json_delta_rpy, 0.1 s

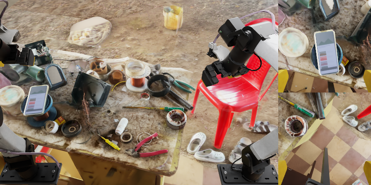R 245 -288 265, 29 14 -95, 43 -90 -1, 94. L 273 449 312, 45 0 -89, 2 -100 1, 94. Camera -386 -3 830, 70 1 -71, 1 -100 0

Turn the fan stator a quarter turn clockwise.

{"right": {"position": {"x": -1.9, "y": 12.3, "z": -9.6}, "rotation": {"roll": -0.6, "pitch": 1.1, "yaw": 2.0}}}
